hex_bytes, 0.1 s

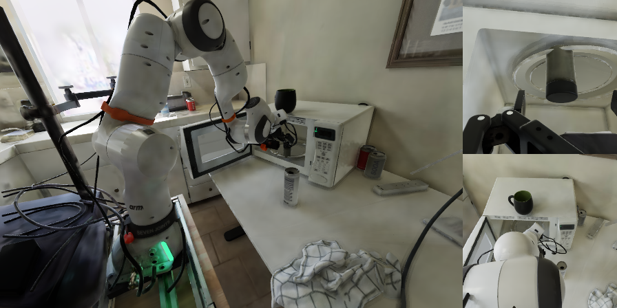R 235 377 881, 50 72 48, -71 2 70, 88. Camera 537, -4 42 91, 100 9 0

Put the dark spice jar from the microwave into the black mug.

7E97FF83A8017F67FC000
